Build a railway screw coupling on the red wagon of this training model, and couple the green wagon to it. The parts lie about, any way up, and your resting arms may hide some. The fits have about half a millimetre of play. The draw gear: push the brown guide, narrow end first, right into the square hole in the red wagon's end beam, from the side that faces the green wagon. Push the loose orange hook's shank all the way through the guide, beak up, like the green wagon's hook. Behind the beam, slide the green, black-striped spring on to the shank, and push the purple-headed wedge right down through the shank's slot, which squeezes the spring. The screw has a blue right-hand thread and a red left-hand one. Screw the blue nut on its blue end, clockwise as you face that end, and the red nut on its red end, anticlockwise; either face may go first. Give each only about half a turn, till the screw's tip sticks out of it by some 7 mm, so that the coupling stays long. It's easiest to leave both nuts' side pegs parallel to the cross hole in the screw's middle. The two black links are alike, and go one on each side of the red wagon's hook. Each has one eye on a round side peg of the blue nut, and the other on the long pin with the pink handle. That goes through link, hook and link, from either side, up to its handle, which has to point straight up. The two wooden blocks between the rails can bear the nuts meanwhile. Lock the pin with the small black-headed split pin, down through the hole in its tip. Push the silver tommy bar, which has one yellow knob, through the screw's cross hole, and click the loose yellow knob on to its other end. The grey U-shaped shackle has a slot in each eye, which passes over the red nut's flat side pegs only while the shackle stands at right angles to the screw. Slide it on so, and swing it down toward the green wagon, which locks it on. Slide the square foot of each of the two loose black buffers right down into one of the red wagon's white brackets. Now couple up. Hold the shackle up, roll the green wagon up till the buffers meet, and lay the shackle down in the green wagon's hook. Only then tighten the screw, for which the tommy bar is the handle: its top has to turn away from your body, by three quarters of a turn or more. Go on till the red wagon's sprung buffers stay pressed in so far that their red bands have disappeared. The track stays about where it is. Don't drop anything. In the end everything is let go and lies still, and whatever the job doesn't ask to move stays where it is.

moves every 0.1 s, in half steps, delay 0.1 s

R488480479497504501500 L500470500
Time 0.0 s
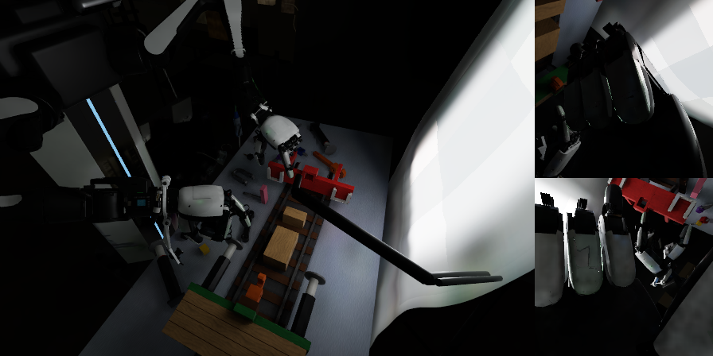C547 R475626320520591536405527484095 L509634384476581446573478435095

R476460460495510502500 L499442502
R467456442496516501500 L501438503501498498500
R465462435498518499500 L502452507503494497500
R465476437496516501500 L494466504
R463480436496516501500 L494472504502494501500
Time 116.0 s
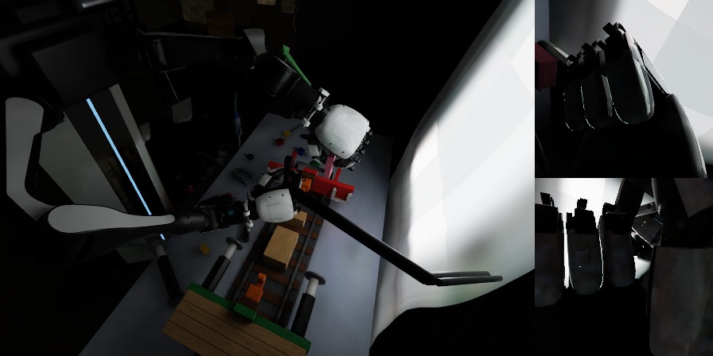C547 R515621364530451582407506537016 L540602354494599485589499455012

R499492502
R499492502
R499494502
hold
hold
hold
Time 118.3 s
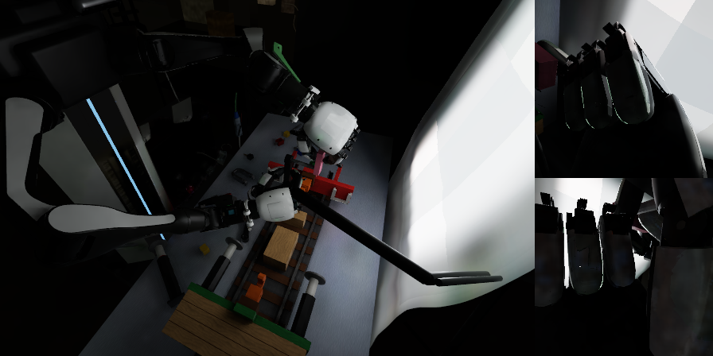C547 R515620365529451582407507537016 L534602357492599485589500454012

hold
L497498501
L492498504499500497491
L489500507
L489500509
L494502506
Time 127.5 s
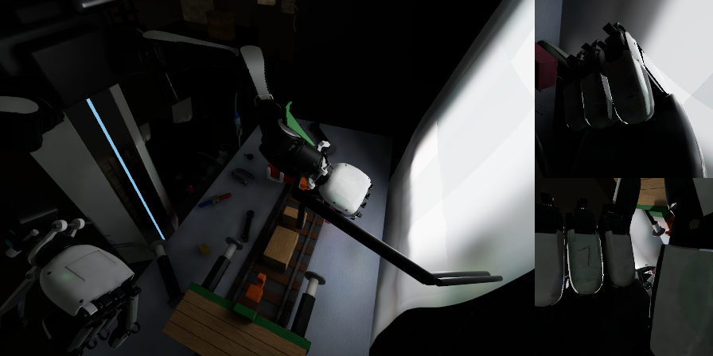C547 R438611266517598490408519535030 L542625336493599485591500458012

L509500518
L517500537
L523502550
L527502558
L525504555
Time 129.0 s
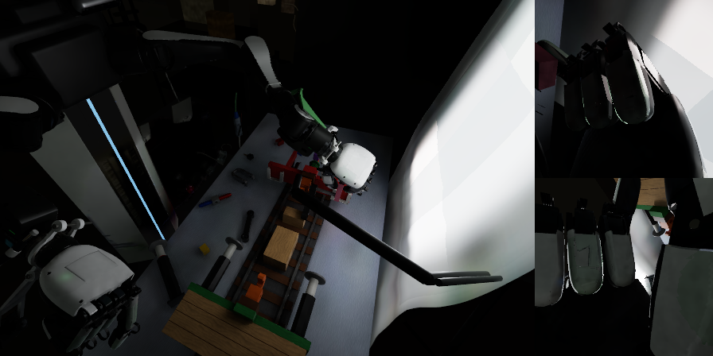C547 R438611266517598490408520535030 L553629358494598484592499460012

L507512515
L507512517500498500491
L506512519
L509510518
L507510515502498501491
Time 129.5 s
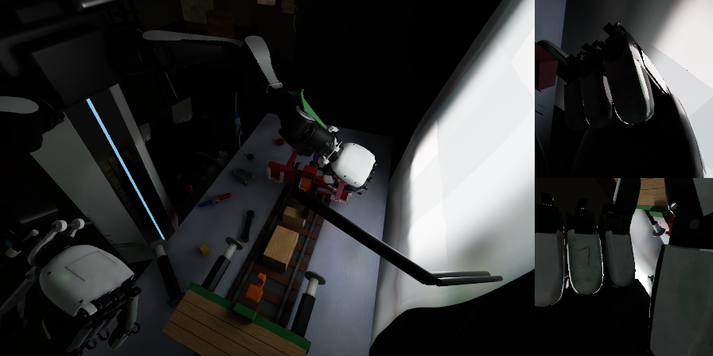C547 R438611266517598490408520535030 L554631360494598483592499460012

L504508512
L502506507
L502504505
L501504504
L501502504
L501502504
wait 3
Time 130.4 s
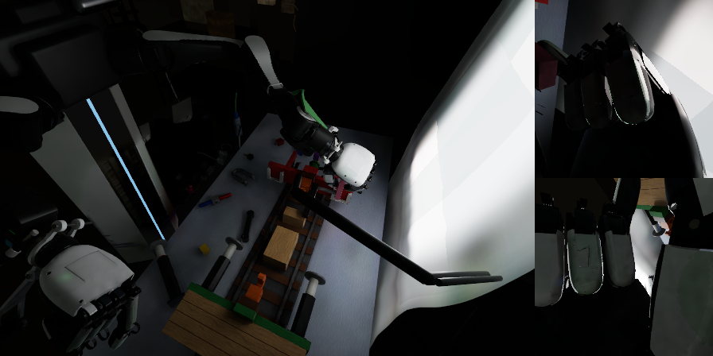C547 R438611266517598490408520535030 L554632362494598484592499461012

hold
L498502499
L498504499
L498504499
L498504499
hold
L498502499498502499491
hold
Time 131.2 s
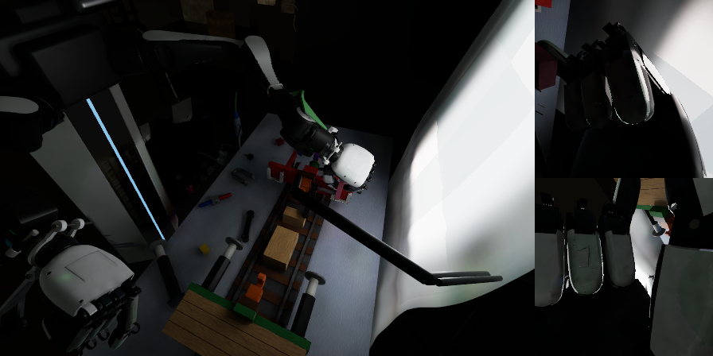C547 R438611266517598490408520535030 L554633362494598483592499461012

hold
hold
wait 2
L496500499
L494498500501500498491
L493498502
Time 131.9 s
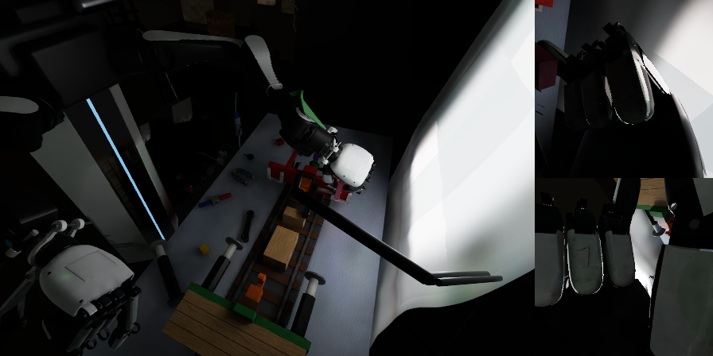C547 R438611266517598490408520535030 L554633362494598483592498460012

L492500504
L494500504
L494500504
L492500504
L492500504
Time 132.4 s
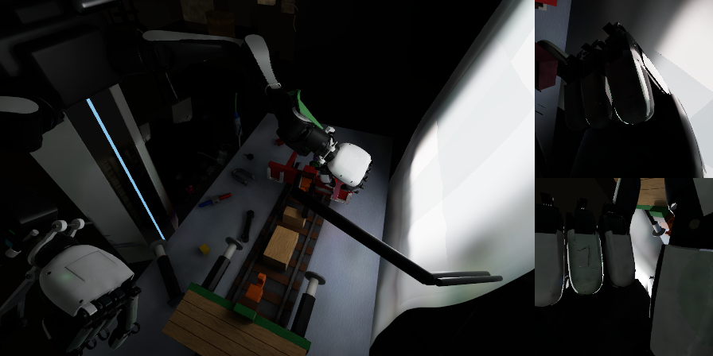C547 R438611266517598490408520535030 L552633362495598483592498460012

L492500504
L492502504
L495502502
hold
hold
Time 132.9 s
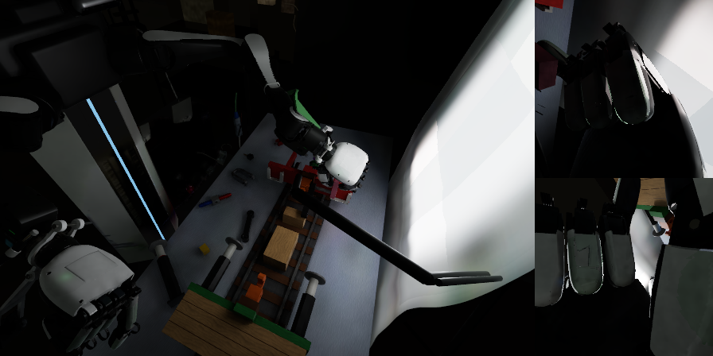C547 R438611266517598490408520535030 L551633363495598483592498460012

hold
L490500503
L484500505
L478500507
L480500508
L480500510
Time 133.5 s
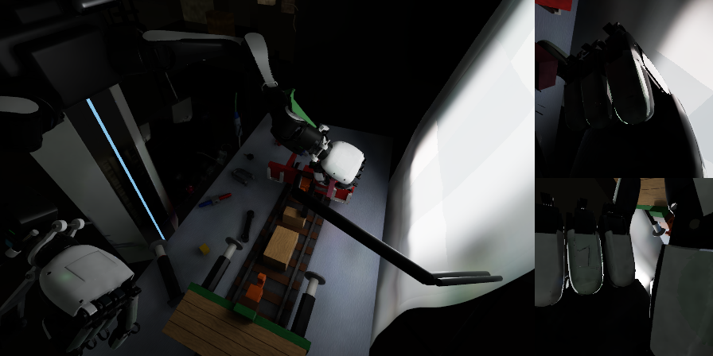C547 R438611266517598490408520535030 L548633364495599484592498461012

L478500509
L478500509
L478502509
L480502508
L483500507
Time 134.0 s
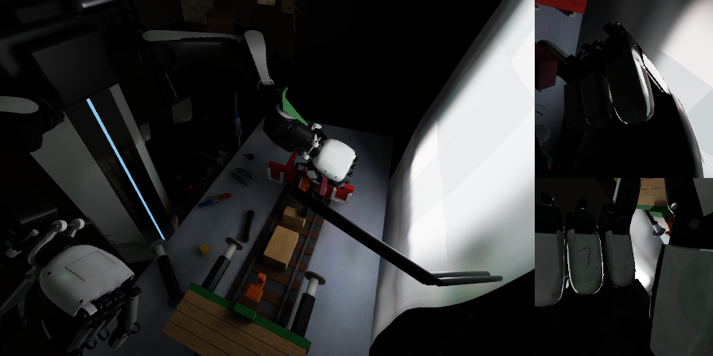C547 R438611266517598490408520535030 L543633367495599484592498461012

L485500506
L487500506
L485500506
L485500506
L490500503
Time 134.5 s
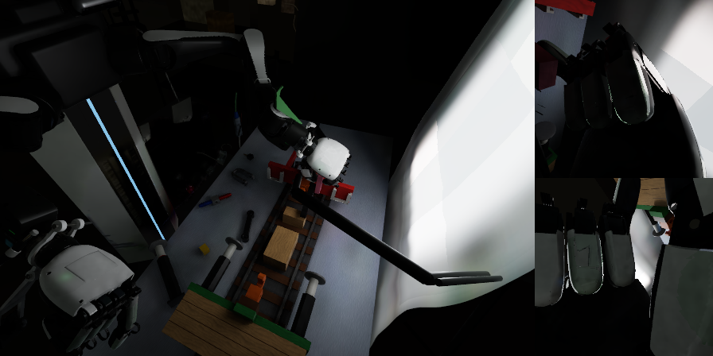C547 R438611266517598490408520535030 L540633368495599484592498461012

hold
hold
hold
L498500499500500500518
L499500497500500500518
L501500498500500500512
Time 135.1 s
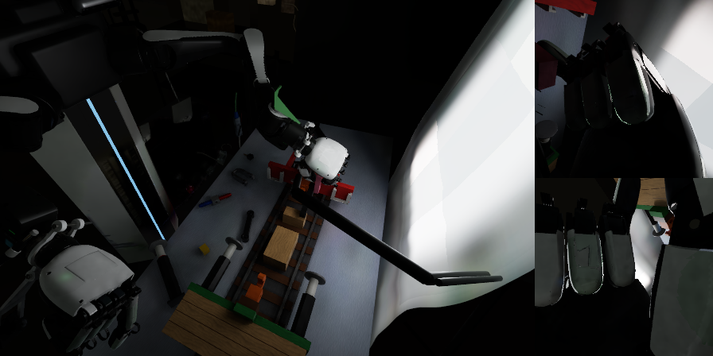C547 R438611266517598490408520535030 L540633368495599484592498460017

L501500498500500500509
L503500499501500498507
L503500499501500498505
L503500499500500500505
L501500498500500500505
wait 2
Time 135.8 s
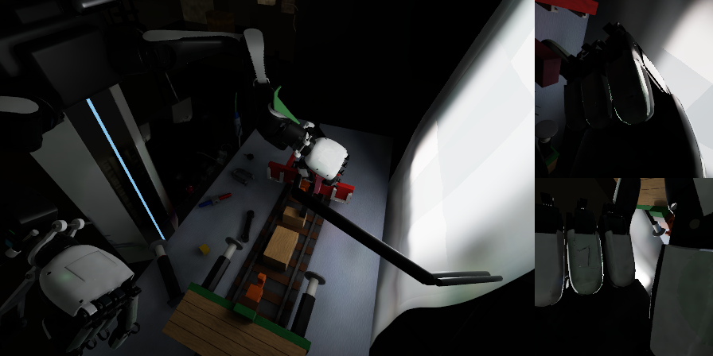C547 R438611266517598490408520535030 L539633368495599484592498460021

hold
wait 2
R502504513502492501509 L512490527500500500520
R504510527501486503509 L524482553500500500520
R499508521499488504508 L522484548500498500516
R498512525498484506506 L518470546496482499510
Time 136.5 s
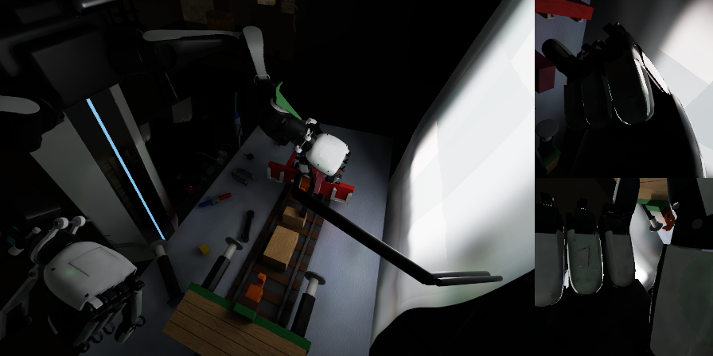C547 R439611269518598492407520531033 L541632372495599484591498459033

R499516534498480506505 L511452548494472500507
R497516528498484506505 L505458534496478501506
R496522537497478508505 L503466546496476499505
R499524546497470509505 L500470561496470501505
R494524536494476511505 L500476555497476501500
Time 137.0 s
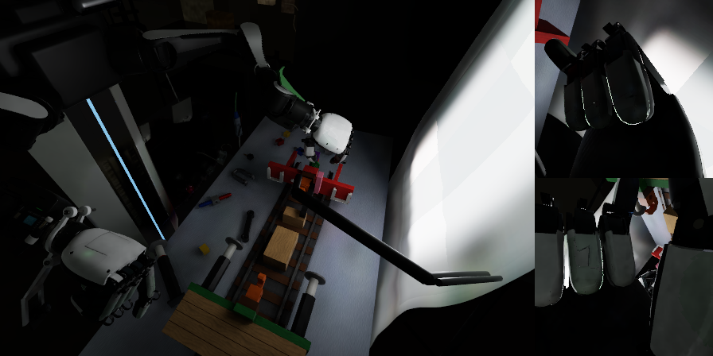C547 R442614278519598497403519517034 L543623382499598480597497478037

R491526537494478513505 L500484561496476499500
R498524548499474510505 L495488568496474499500
R502522549502476507505 L494490568498476499500
R502522549502478507500 L494498572496474499500
R507522553502476505500 L493506576496474499500
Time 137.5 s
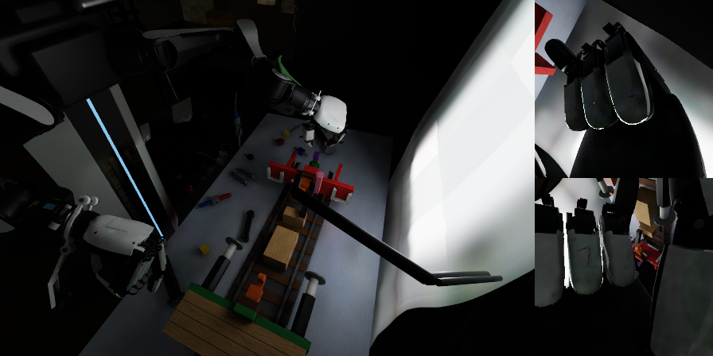C547 R442618288512599497401512493035 L542620397504597476600496501038

R508520556503476503500 L492508578498476499500
R508520558504476506500 L491514581498474499500
R507520560504474506500 L489520581498474499500
R511518559503476503500 L487522580499474502500
R509518558503476503500 L488528578499474502500
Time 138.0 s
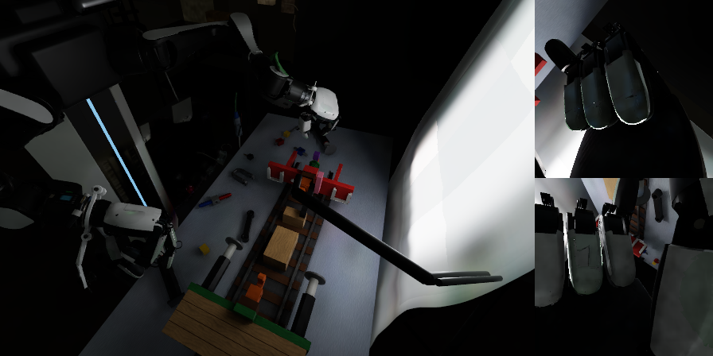C547 R443622300508600499404508474035 L541623413509596474598496520038

R510518563505474504500 L489534575498474499500
R510518563505474504500 L487536574498476499500
R511518561502476505500 L487542569499476502500
R513518561502474505500 L488548566499474502500
R513516560505474504500 L489548556499476502500
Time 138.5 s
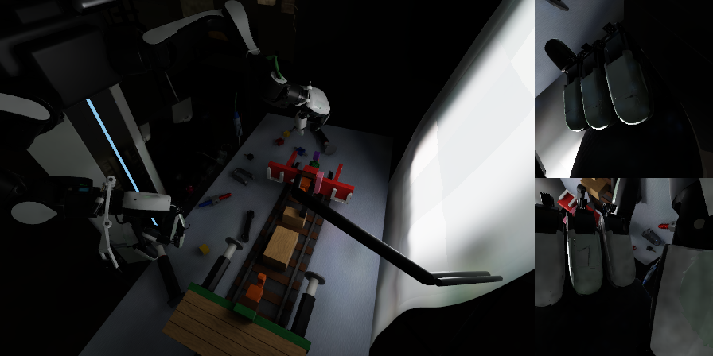C547 R446627314503600501412503452035 L538634430516595472590498544038

R513516560503474503500 L491554550500476500500
R513518560501474503500 L493560544500476500500
R514516558503476503500 L491560537501478503500
R513516560503474503500 L494566523501478503500
R514516558501472503500 L497572516499478502500
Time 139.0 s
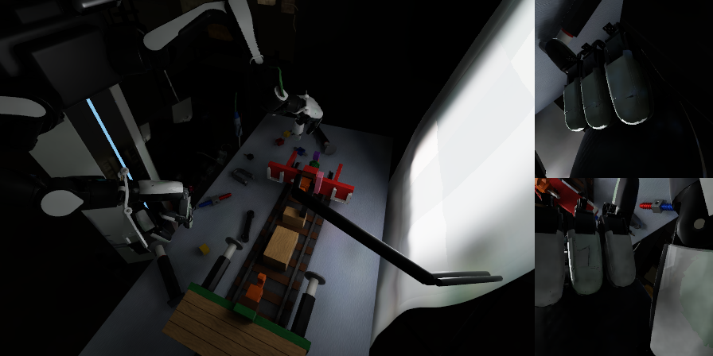C547 R448631327499600502424501434035 L536647439523594474578499563038

R514514551503476503500 L497568509499482502500
R514514551501476503500 L497560501501492503500
R515514554499474502500 L501554496
R515516560501472503500 L499534496
R518514563504470501500 L497514497
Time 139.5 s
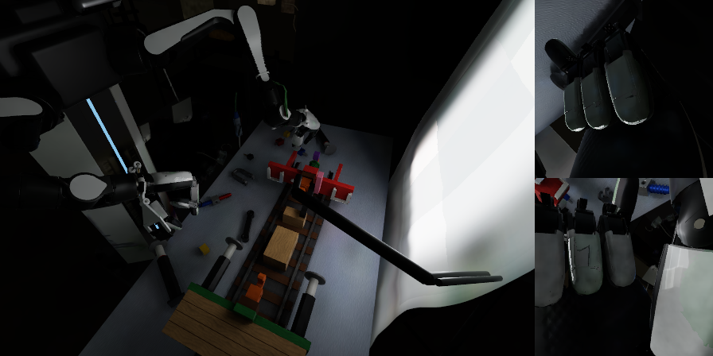C547 R449636339493600502439498420035 L536661440523594476573500569038

R519516568503466503500 L499504497
R519520574503460503500
R520520577504458501500
R516522577504458506500
R514522575502458505500
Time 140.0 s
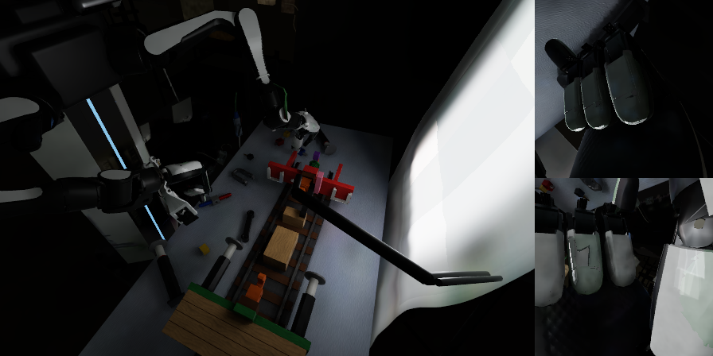C547 R452641353488599501465496406035 L536661440523594475573500569038

R515520573502458505500
R513520568504458506500
R514522564504458506500
R512522557502460507500
R511522553502460507500
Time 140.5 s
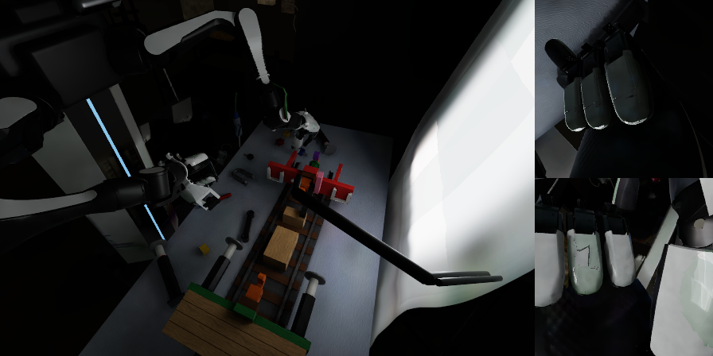C547 R455647366483598496498496400035 L536661440523594475573500569038

R509520548504460506500
R508522543504460508500
R505522535501460509500
R506522532502460507500
R504522525502462507500
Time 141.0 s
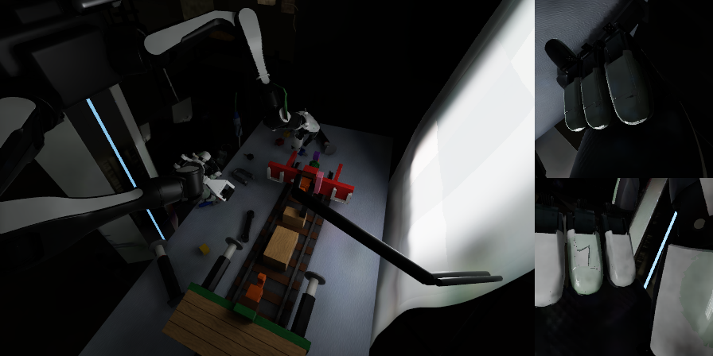C547 R456652373479597491531498405035 L536661440523594475573500569038

R505524516502466507500
R504516512502480505500
R501516509501492503500
R498516506
R497518503
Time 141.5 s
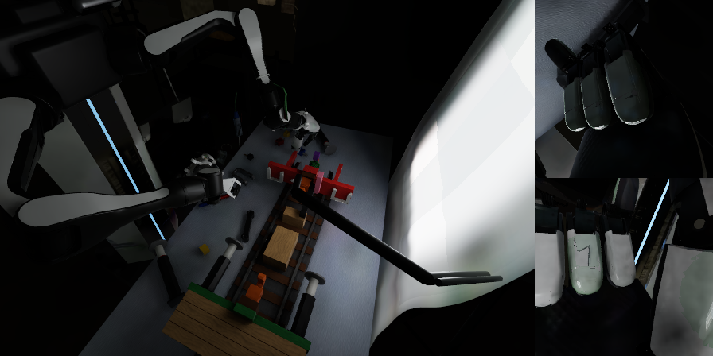C547 R457656375478597489545500411035 L536661440523594475573500569038

R499516502
R499516502
R499516504
R499514504
R499508502
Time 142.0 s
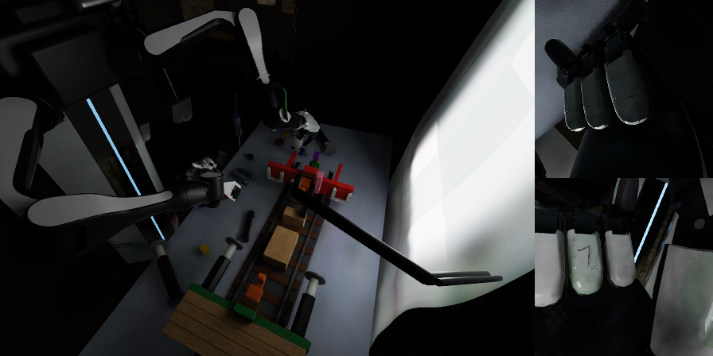C547 R457660375478597488546500411035 L536661440523594475573500569038

hold
hold
hold
R501510503 L499510502
R501518503 L499516502
R501520503 L499520502499498502500
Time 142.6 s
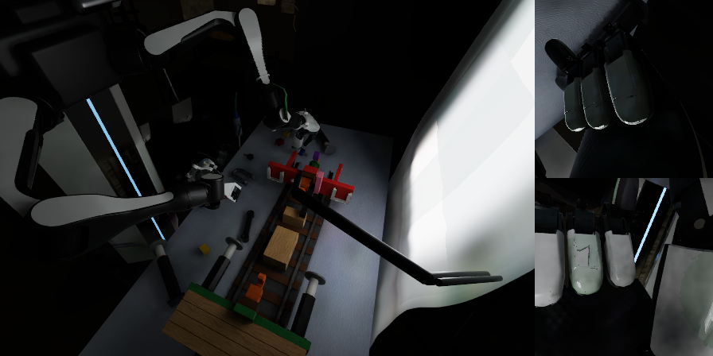C547 R457661375478597488546500411035 L536662441524594476572500569038

R499518502 L499518497
R499512502 L499514497
R499512502 L499514497
R501514503 L501514498
R501516503 L501516498
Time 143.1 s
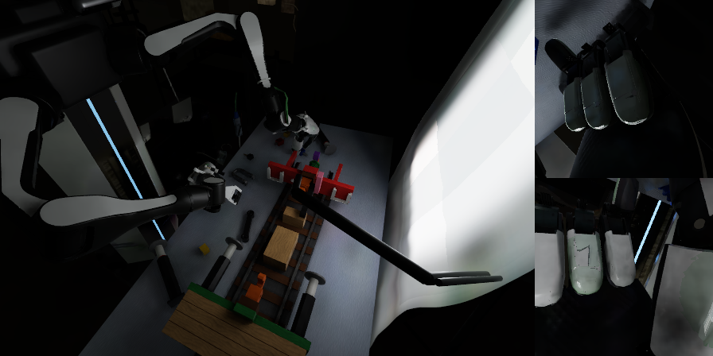C547 R457665376478597488546500411035 L537665441524594476572500570038

R499510502500500500463 L499512497500500500460
R499504502500500500463 L498506499500500500460
R500500500500500500477 L498502499500500500476
R500500500500500500484 L498502499500500500482
R500500500500500500484 L498502499499500502482
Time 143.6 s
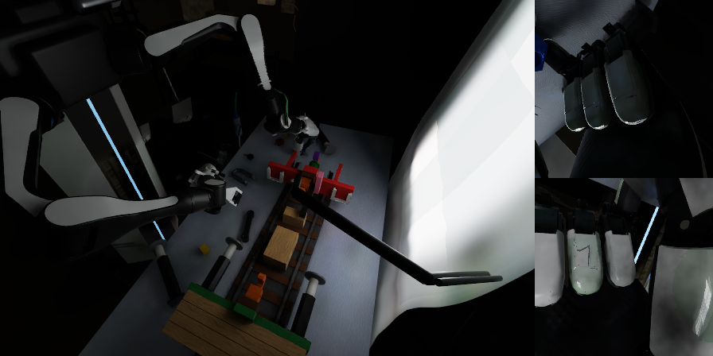C547 R457666376478597488546500411020 L537667441524594475571500570022

R500500500500500500484 L498502499501502503482
hold
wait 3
R501468503500502500490 L497476501497498501490
R501438503500504500490 L495450502497496501490
R510418514506512500490 L494458511492488504490
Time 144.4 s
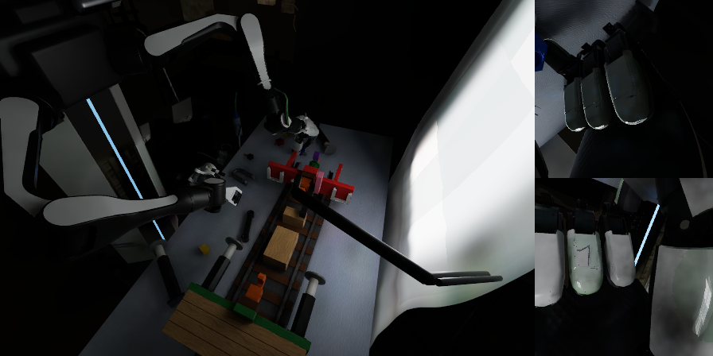C547 R457664376477597488545499411020 L535665440521594475572502570022

R518416521511520499490 L495478520490480505490
R520424522511522498490 L490494522489478507490
R519426519511522498490 L488494517489478507490
R517424519511524499490 L483494513489478507490
R518432517509522499490 L485494512490480505490
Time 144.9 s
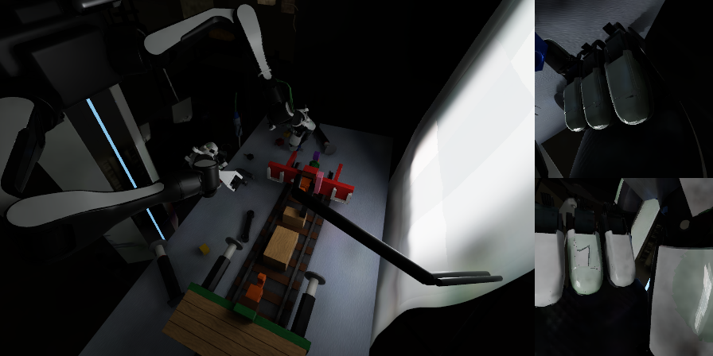C547 R460645381473596501527508404020 L530662443518593469558515580022

R519430517511524499490 L481492506489478507490
R519426517513528500490 L472490503488476511490
R515440512511522499490 L478492501489482507490
R516438510511524499490 L477488500489478507490
R518432510513530500490 L465486496488472511490
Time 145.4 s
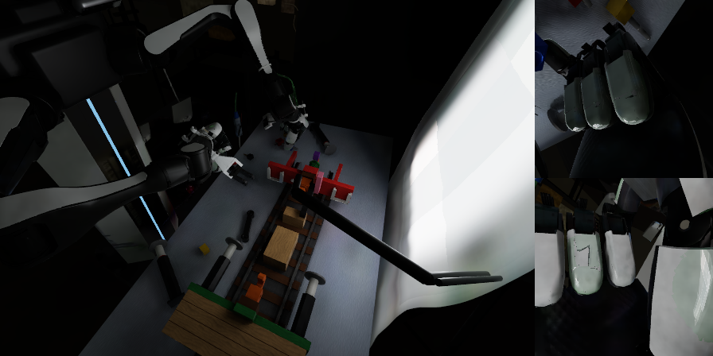C547 R464631385473595513509516402020 L525662442517592464542526587022

R519424511515534499490 L456484487487468514490
R519428507515534501490 L455482484487470513490
R518434502515534501490 L452480479487470513490
R520438498515534499490 L448478478487470514490
R517446493515536499490 L448474474487468514490
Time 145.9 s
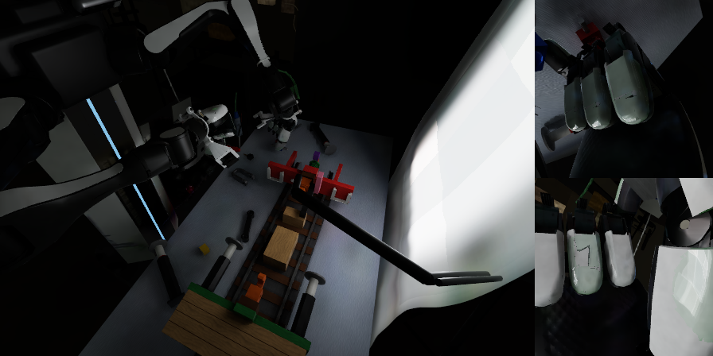C547 R468616387476592531481527406020 L513659437516589457515541590022

R516452491515536501490 L448474472488468515490
R513458487515536501490 L446472467488470515490
R513462486513534500490 L445472464488470515490
R508476490509520499490 L465480479494482511490
R506482487507520498490 L467480478494484511490
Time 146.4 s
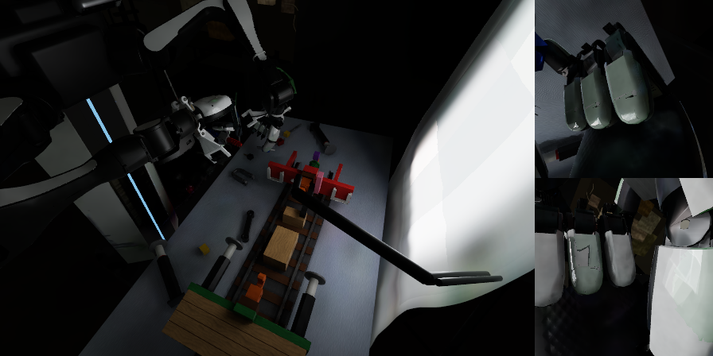C547 R471607385485587547455537419020 L499653429516586452485550585022

R505484485511528504490 L460474469492476512490
R506486487509522499490 L466478476494482511490
R506490483508522501490 L463478472494484513490
R503492480509526503490 L459474465493476514490
R502494482508522503490 L467478472494482511490
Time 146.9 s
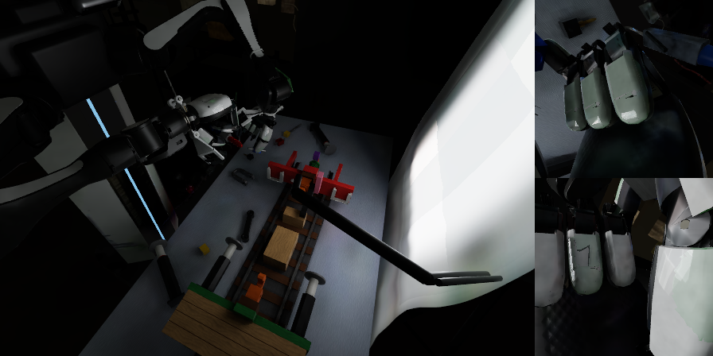C547 R473604382494582557440542432020 L491649422516585450466552578022

R501498479508524503490 L466478471494484511490
R502500477509528503490 L460472463493478514490
R500502481508520503490 L466476469494484513490
R500506477508522501490 L466476469494484513490
R502510471510528501490 L462472462495476515490
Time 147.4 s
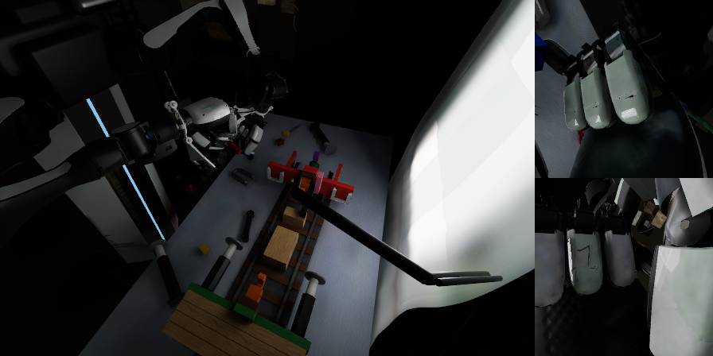C547 R474603378505577564426546450020 L482643412515584448446551567022

R500510475508522503490 L470476471494482513490
R497514472508522503490 L469474468493484514490
R497518467512528502490 L468470459494476517490
R496516473508522503490 L475476468494484513490
R496524469505522504490 L471476467494486513490
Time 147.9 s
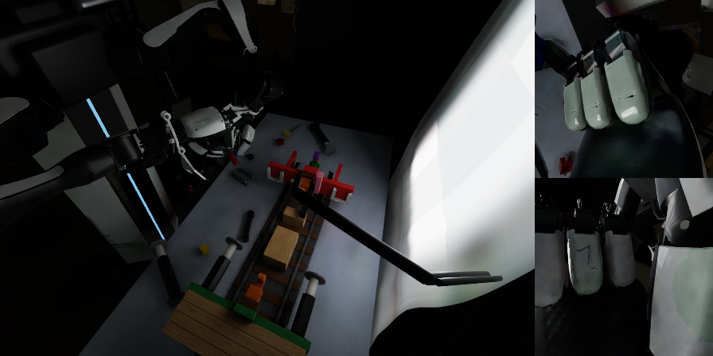C547 R474606371516571568418548470020 L474637404513583447429546554022

R495528465511528504490 L470472458494478517490
R492540455513534505490 L464462445490474522490
R491548452513534505490 L465464448492474525490
R488556449511534506490 L470466452492476523490
R489560447511534506490 L476468454492476523490
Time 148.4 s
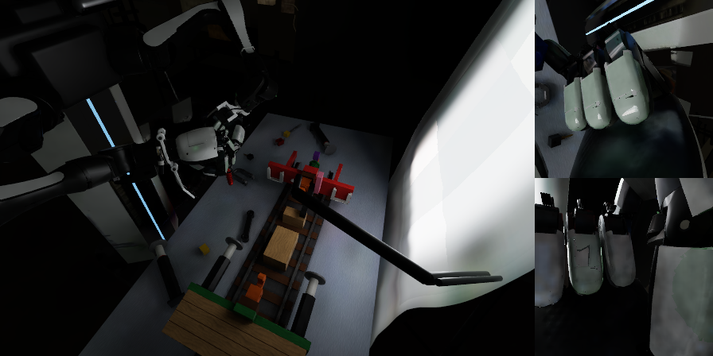C547 R474615360535564569412548500020 L467629391510583445411533532022

R490542469507520505490 L484480471495486515490
R487544470507518505490 L490482475495486513490
R490548463509524503490 L489480471496482518490
R491544465507522505490 L490480473497484516490
R493526485503510503490 L496482473496484518490
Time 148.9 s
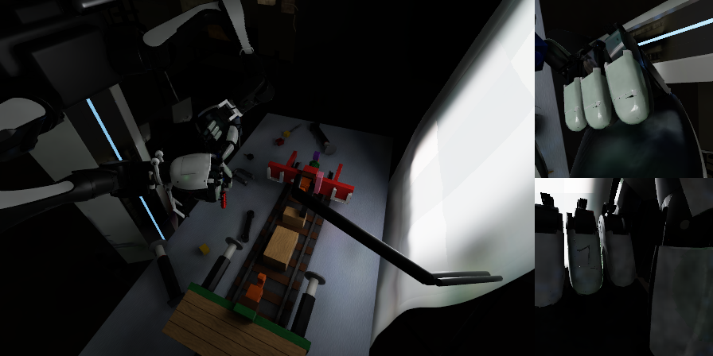C547 R472624352545560566412544520020 L464624384507581442404521518022

R497506501 L500478468495480521490
R501498504 L504476465493476525490
R501496503 L509478467493476525490
R500496500 L515482474495476528490
R500496500 L521484476495478528490
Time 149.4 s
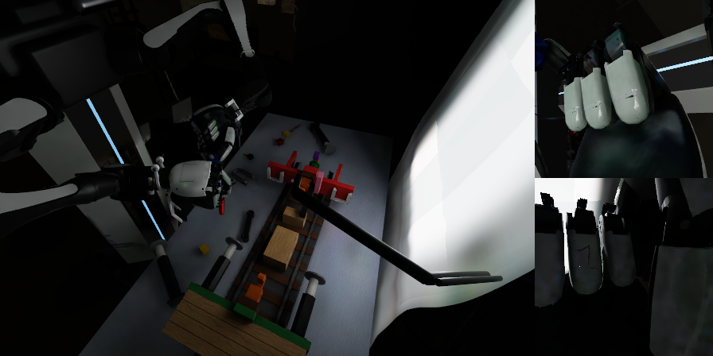C547 R471627351546560566412543522020 L464618376501579439400500499022

L525490483495480526490
L525494488495482521490
L522498493498486518490
L513502492501494511490
L506504489
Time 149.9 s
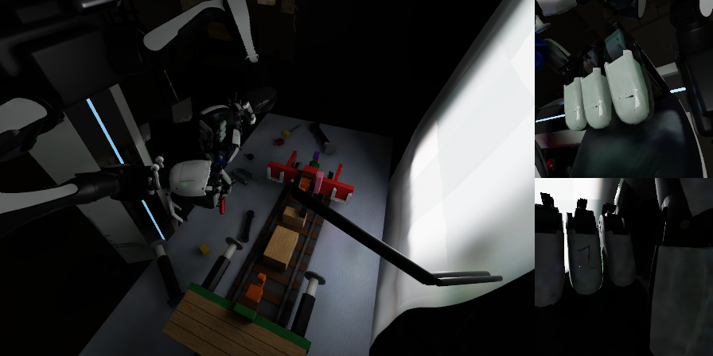C547 R471626351546560566413543522020 L470616372496576435403481484022

L504506489499498502490
L503506486
L505504487499498504490
L503504491
L501502496
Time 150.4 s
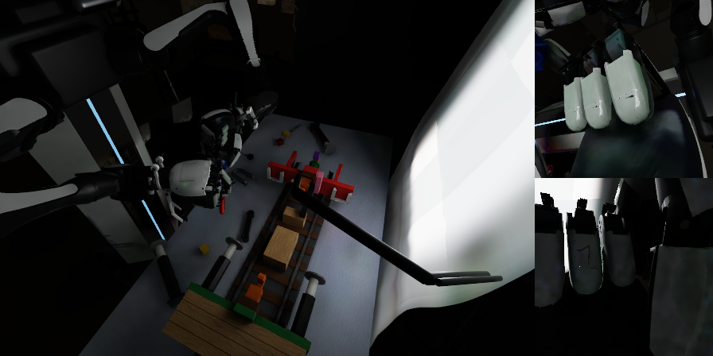C547 R471626351546559566413544522020 L471617369495576435404479482022

hold
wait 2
L502498494
L501498490502502501490
L502500488
L503500486
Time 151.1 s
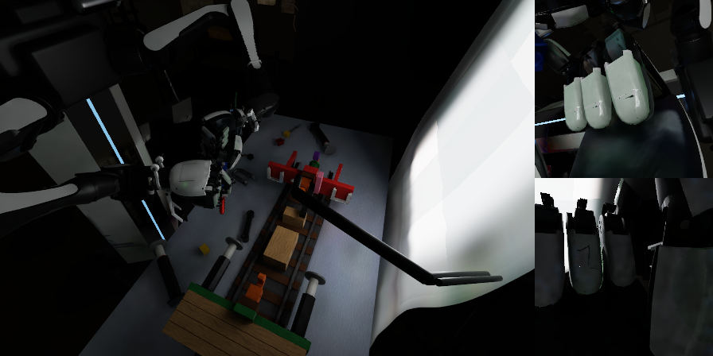C547 R471626351546559566413544522020 L471618367494577436404478483022

L501500490
L501500492502502501490
L501500496
hold
hold
